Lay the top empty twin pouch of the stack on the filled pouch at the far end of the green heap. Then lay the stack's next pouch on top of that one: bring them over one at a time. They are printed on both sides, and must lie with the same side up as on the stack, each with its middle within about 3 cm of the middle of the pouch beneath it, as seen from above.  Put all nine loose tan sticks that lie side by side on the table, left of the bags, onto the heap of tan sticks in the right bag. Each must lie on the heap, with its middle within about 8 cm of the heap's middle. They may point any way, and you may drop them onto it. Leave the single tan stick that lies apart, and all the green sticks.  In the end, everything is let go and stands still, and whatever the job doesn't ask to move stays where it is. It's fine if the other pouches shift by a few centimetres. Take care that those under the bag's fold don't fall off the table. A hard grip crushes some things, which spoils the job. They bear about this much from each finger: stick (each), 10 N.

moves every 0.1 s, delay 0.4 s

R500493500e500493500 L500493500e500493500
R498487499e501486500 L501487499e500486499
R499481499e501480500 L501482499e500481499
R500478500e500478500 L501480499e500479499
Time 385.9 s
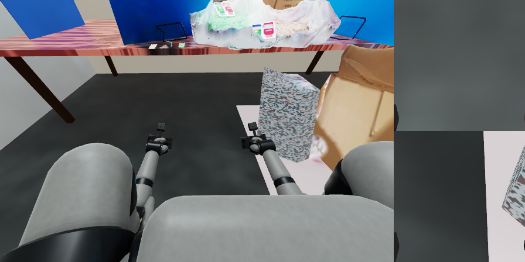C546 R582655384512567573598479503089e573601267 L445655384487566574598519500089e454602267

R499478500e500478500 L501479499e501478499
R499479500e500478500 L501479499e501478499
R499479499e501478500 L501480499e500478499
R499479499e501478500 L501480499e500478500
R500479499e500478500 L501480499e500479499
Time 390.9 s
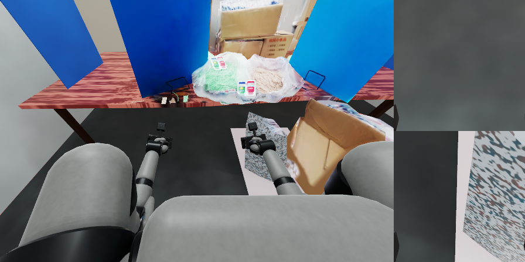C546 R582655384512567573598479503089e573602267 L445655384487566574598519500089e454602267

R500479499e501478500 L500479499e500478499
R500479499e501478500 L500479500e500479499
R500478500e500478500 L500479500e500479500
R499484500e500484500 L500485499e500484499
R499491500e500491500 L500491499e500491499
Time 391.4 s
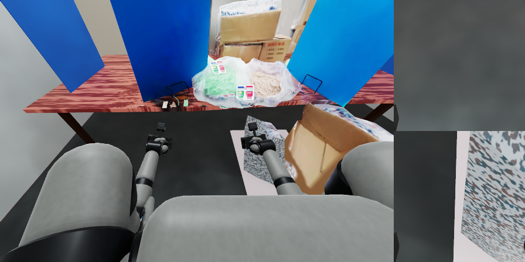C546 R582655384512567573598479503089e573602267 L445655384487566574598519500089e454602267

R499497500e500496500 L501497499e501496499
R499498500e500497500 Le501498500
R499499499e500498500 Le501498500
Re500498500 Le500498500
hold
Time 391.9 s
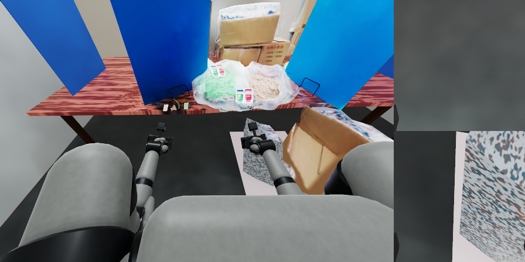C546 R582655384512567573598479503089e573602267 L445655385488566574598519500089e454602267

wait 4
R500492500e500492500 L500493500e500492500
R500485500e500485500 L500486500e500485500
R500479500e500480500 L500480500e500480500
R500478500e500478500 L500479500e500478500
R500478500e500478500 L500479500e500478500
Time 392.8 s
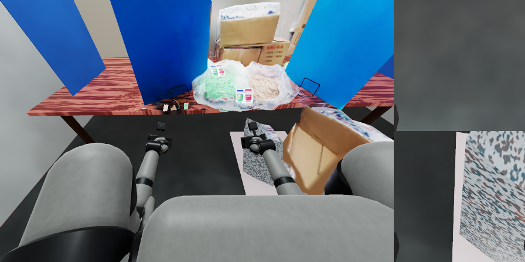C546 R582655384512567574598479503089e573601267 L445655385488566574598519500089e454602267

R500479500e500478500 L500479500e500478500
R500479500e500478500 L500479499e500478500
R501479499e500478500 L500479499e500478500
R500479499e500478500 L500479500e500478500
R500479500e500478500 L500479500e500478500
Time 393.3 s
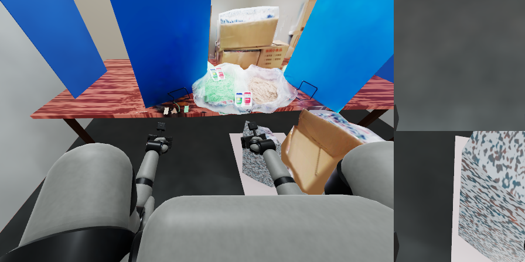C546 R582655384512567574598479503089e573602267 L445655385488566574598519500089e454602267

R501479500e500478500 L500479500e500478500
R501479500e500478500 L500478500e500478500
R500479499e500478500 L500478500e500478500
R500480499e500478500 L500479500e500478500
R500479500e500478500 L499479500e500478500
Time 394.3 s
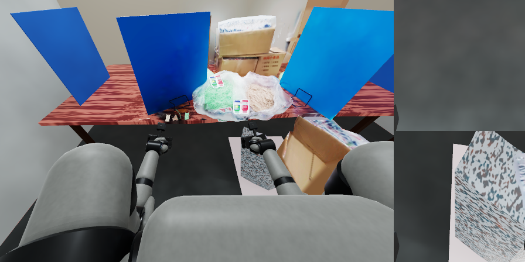C546 R582655384512567574598479503089e573602267 L445655385488566574598519499089e454602267

R501479500e500478500 L500478500e500478500
R500479500e500478500 L500479500e500478500
R500479500e500478500 L500478500e500478500
R500479500e500478500 L500478500e500478500
R500479500e500478500 L500479500e500478500
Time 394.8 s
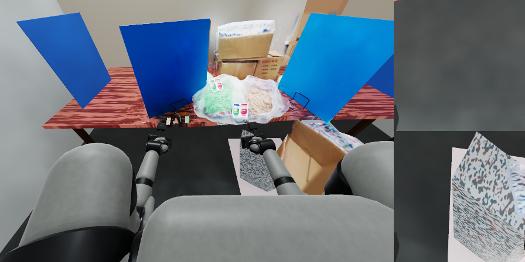C546 R582655384512567574598479503089e573602267 L445655385488566574598519499089e454602267

R500479500e500478500 L499479500e500478500
R500479499e500478500 L500478500e500478500
R500479499e500478499 L499478500e500478500
R501478500e500478500 L500478500e500478500
R501481500e500482500 L499482500e500482500
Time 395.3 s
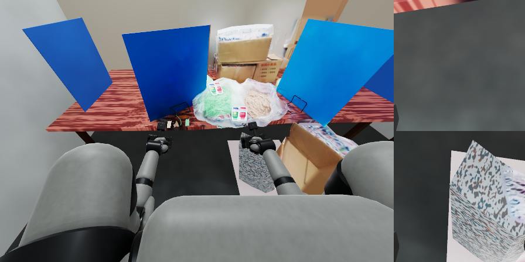C546 R582655384512567573598479503089e573602267 L445655385488566574598519499089e454602267

R500488500e500489500 L500489500e500489500
R500495500e500494500 L499496500e500494500
Re499496500 L498499499e500496500
Re499496500 L497499499e500496500
Re499496500 L498499499e500496500
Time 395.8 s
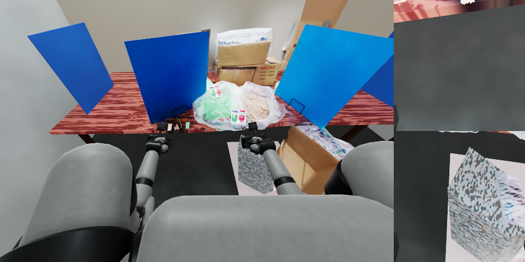C546 R582654384512567574598479503089e573602267 L445654385488566574598518499089e454602267

L498499499
L498499499
L498498500
L499498500
hold
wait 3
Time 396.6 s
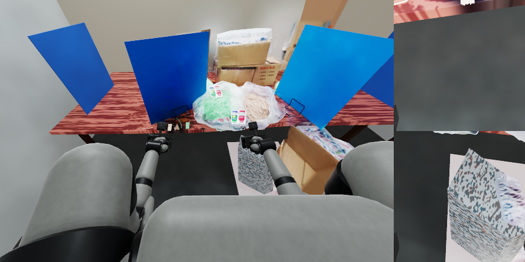C546 R582654384512567574598479503089e573602266 L445654385488566574598519499089e454602267

R500499494499500500500 L501501493499500500500
R500500488498500501500 L501503486497500499500
R501503477497501502500 L503509471495500498500
R502507469495501502500 L504513460493501498500
R503509459494502503500 L504517449491501498500
R506507454493502503500e499508463 L504518444490500498500e503509459
R504508450493502503500 L504518442490500498500e506507458
R501510449492501504500 L505518442490500497500
R502511448492501504500 L504517442490501498500
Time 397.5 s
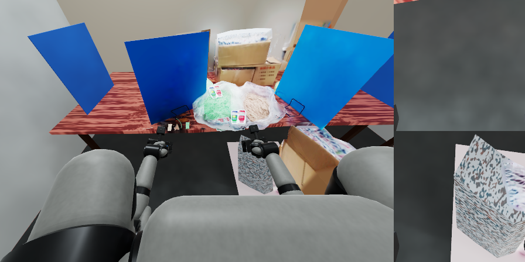C546 R581655375510571570598483503089e574604259 L447656373490571570599516497089e452604258

R502509449492501504500 L502516443490501498500
R501508449492501505500 L506517442490501497500
R500508449492501505500 L506517441490500497500
R501508450493501504500 L506517441489500497500
R500509449493501505500 L506516442489501496500
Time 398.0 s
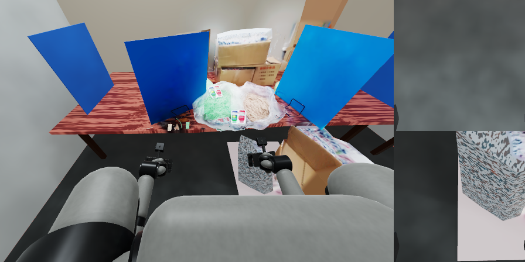C546 R583658351509579561599488501089e575607241 L449663346493582557599512494089e453607238

R501509449492501505500 L506515443490501497500
R500508450492501504500 L505515443490501497500
R499506457494501504500 L506515447491501497500
R499505463494501504500 L504512453492500498500
R499504472496501503500e504490482 L505508466494500498500
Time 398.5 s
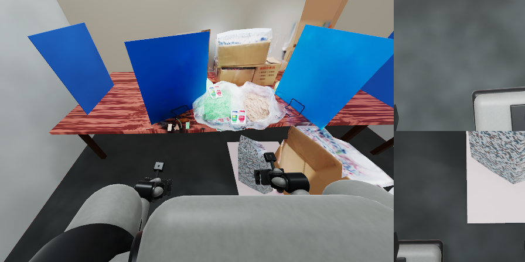C546 R585661326504586550600495500089e574605224 L452671318498590543599506492089e453604221

R499502481498500502500e506491487 L503505475496500498500e493490488
R502501490 L501502488e492493495
R502498499 L497500496
R501497502 L497499502
R501497502 L497499502
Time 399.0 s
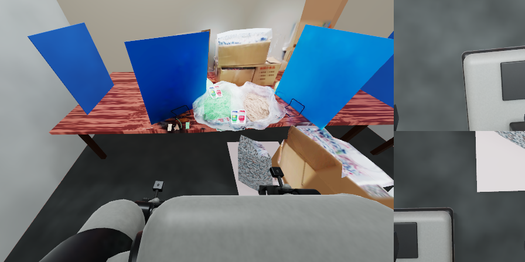C546 R584664308500591541600501498089e573601211 L455677296502595530600501491089e453599208

R501498502 L497499501
R501498502 L498499501
R501498501
hold
hold
hold
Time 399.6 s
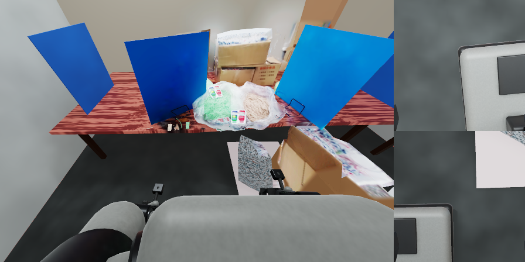C546 R585665306500591541600501498089e574600210 L455677294503596529600500491089e451598207

hold
B505500501
B510499501
B515499501
B518499501
B519498501
B519498501
B519498501
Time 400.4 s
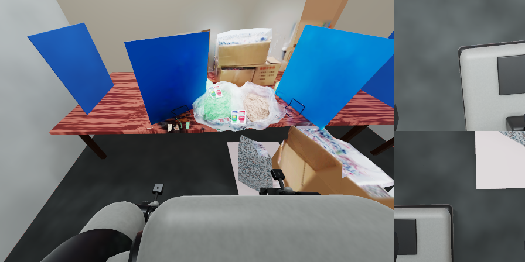C546 R585664306500591541600501498089e574600210 L455677294503596529600500491089e451598207

B519498502
B519498502
B520498502
B520498502
B520498501
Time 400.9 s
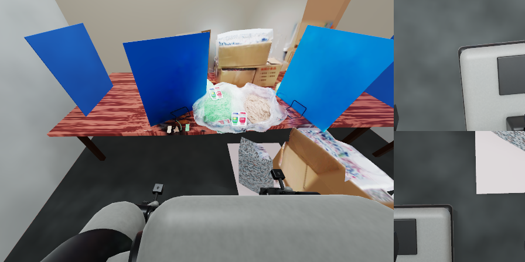C546 R585664306500591541600501498089e574600210 L455677294503596529600500491089e451598207

B520498501
B519498502
B519498502
B519498502
B519498502
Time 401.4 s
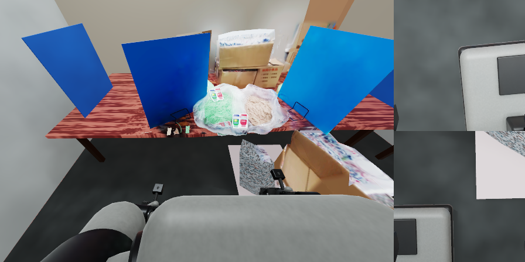C546 R585664306500591541600501498089e574600210 L455677294503596529600500491089e451598207

B519498501
B520498501
B520498502
B520498502
B520498501
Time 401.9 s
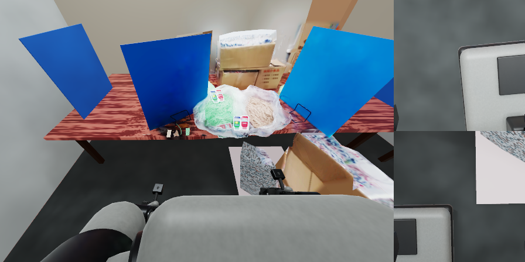C546 R585664306500591541600501498089e574600210 L455677294503596529600500491089e451598207

B519498501
B519498502
B519498502
B519498502
B520498502
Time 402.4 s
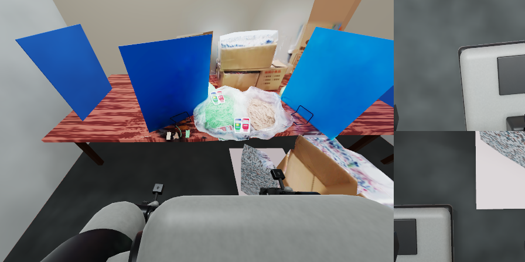C546 R585664306500591541600501498089e574600210 L455677294503596529600500491089e451598207

B520498501
B520498502
B519498502
B519498502
B519498501
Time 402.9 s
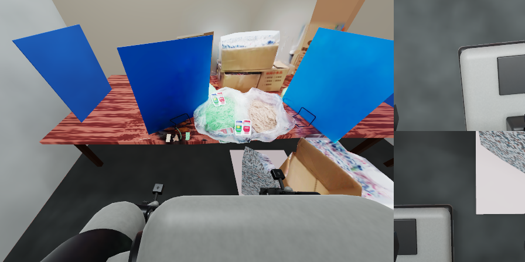C546 R585664306500591541600501498089e574600210 L455677294503596529600500491089e451598207

B519498501
B520498501
B520498502
B520498502
B520498502
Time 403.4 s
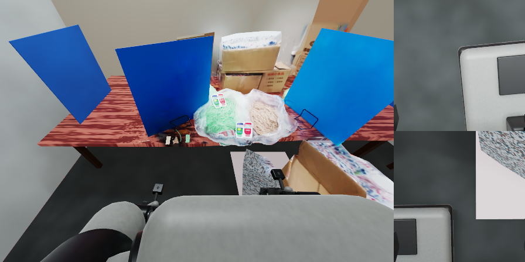C546 R585664306500591541600501498089e574600210 L455677294503596529600500491089e451598207

B519498501
B519498501
B519499502
B519499502
B520498502
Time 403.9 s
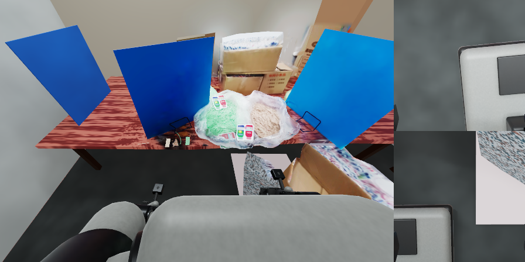C546 R585664306500591541600501498089e574600210 L455677294503596529600500491089e451598207

B520498501
B520498501
B520498502
B519498502
B519498502
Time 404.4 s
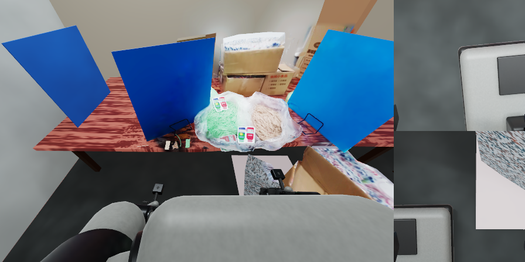C546 R585664306500591541600501498089e574600210 L455677294503596529600500491089e451598207

B519498502
B519498501
B519498501
B520498501
B520498502
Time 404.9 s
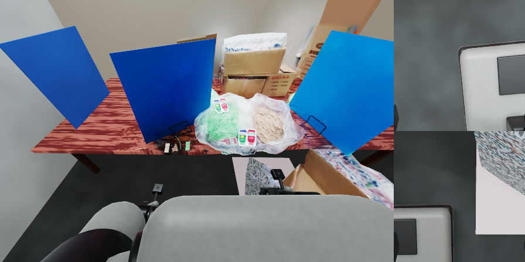C546 R585664306500591541600501498089e574600210 L455677294503596529600500491089e451598207

B520498502
B519498502
B519498502
B519498501
B519498501
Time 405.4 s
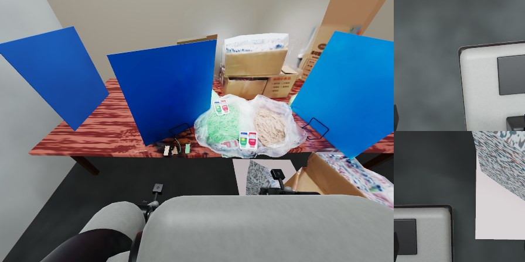C546 R585664306500591541600501498089e574600210 L455677294503596529600500491089e451598207

B520498502
B520498502
B520498502
B519498502
B519498501
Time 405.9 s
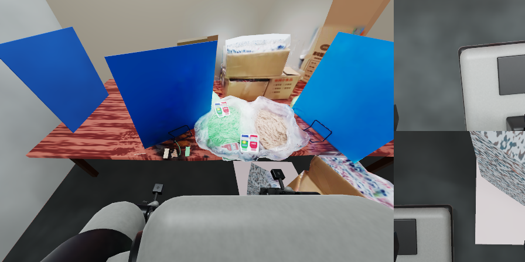C546 R585664306500591541600501498089e574600210 L455677294503596529600500491089e451598207

B519498501
B519498501
B520498502
B520498502
B520498502
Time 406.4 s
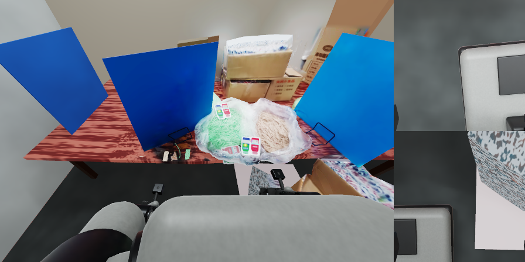C546 R585664306500591541600501498089e574600210 L455677294503596529600500491089e451598207

B519498502
B519498501
B519498501
B519498502
B520498502
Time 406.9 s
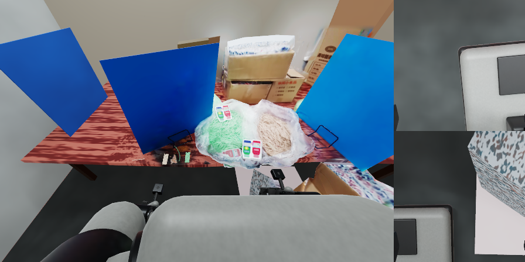C546 R585664306500591541600501498089e574600210 L455677294503596529600500491089e451598207

B520498502
B520498501
B519498501
B519498502
B519498502
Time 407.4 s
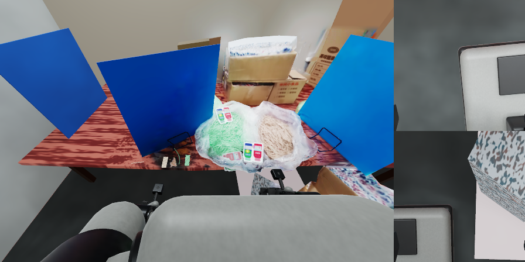C546 R585664306500591541600501498089e574600210 L455677294503596529600500491089e451598207

B519498502
B520498501
B520498501
B520498502
B520498502
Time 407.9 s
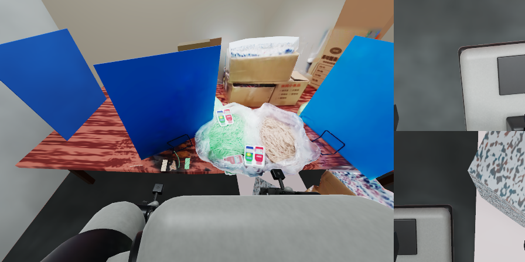C546 R585664306500591541600501498089e574600210 L455677294503596529600500491089e451598207

B519498502
B519498502
B519498501
B519498501
B519498501
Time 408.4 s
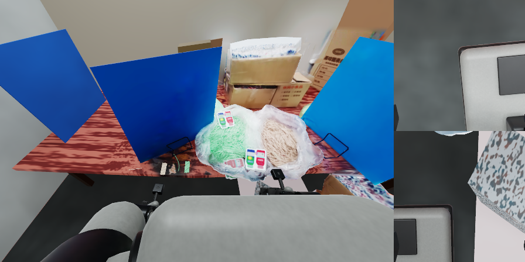C546 R585664306500591541600501498089e574600210 L455677294503596529600500491089e451598207

B520498502
B520498502
B520498502
B520498502
B519498501
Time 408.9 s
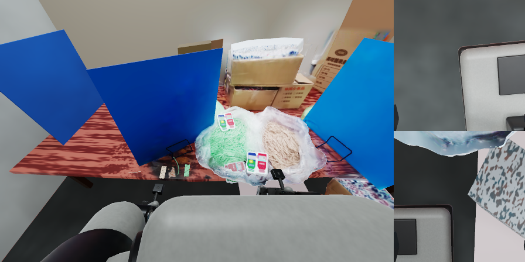C546 R585664306500591541600501498089e574600210 L455677294503596529600500491089e451598207

B519498501
B519498502
B519498502
B519498502
B519498501
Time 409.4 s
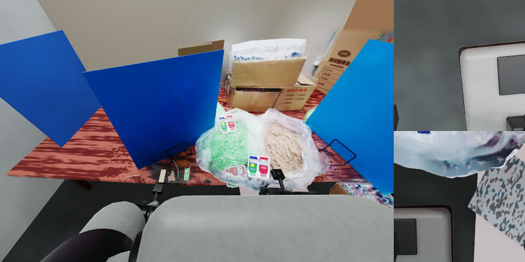C546 R585664306500591541600501498089e574600210 L455677294503596529600500491089e451598207

B520498501
B520498502
B520498502
B520498502
B519498502
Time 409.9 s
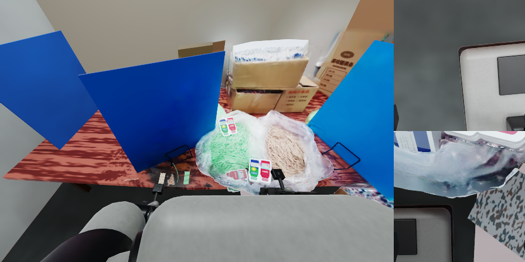C546 R585664306500591541600501498089e574600210 L455677294503596529600500491089e451598207

B519498501
B519499501
B519499502
B520499502
B520499502
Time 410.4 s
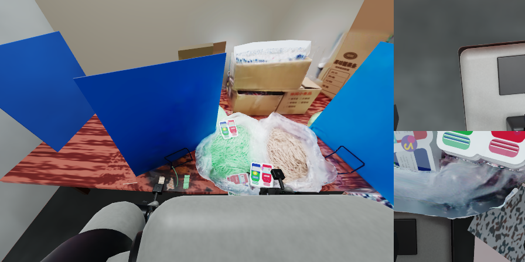C546 R585664306500591541600501498089e574600210 L455677294503596529600500491089e451598207

B520499502
B520499501
B519499501
B519499501
B519499502
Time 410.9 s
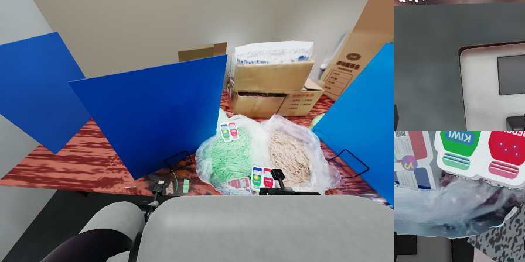C546 R585664306500591541600501498089e574600210 L455677294503596529600500491089e451598207

B519499502
B519499502
B520499502
B520499501
B520499501
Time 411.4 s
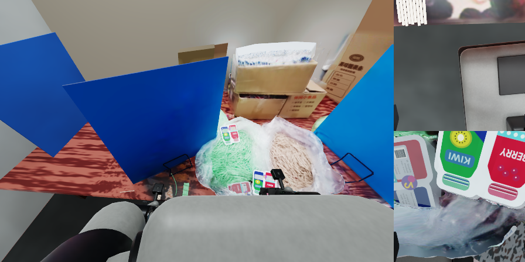C546 R585664306500591541600501498089e574600210 L455677294503596529600500491089e451598207

B520499502
B519499502
B519499502
B519500502
B520500501
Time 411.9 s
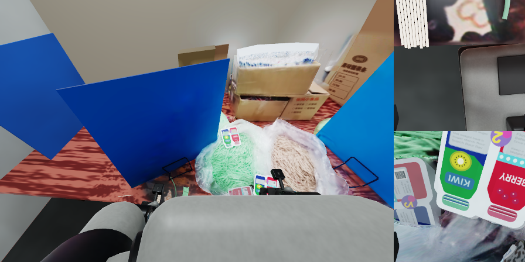C546 R585664306500591541600501498089e574600210 L455677294503596529600500491089e451598207

B520500501
B520499502
B520499502
B519499502
B519499501
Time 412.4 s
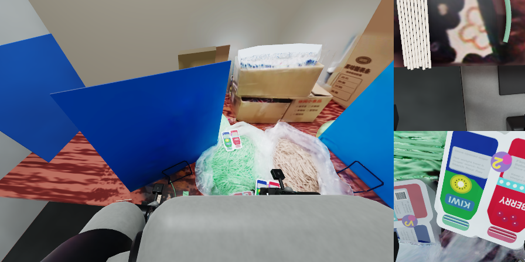C546 R585664306500591541600501498089e574600210 L455677294503596529600500491089e451598207

B519499501
B519499502
B520500502
B515500501
B510500501
